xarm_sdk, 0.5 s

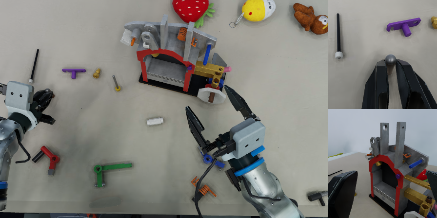R 275 -124 199, 87 48 12, 48 -88 3, 80. L 367 252 30, 84 -22 -49, -25 -97 0, 11. Camera 80 -42 663, 36 0 -93, 0 -100 0
right.set_servo_cartesian([275.0, -124.0, 199.0, 14.2, -82.8, -165.5])
right.set_gripper_position(833)
left.set_servo_cartesian([367.0, 251.9, 30.0, -179.7, -60.3, -14.9])
left.set_gripper_position(116)

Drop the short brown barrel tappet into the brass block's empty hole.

right.set_servo_cartesian([270.4, -112.2, 198.4, -30.4, -84.4, -115.4])
right.set_gripper_position(707)
left.set_servo_cartesian([359.1, 249.3, 53.5, -175.9, -61.4, -19.5])
left.set_gripper_position(0)
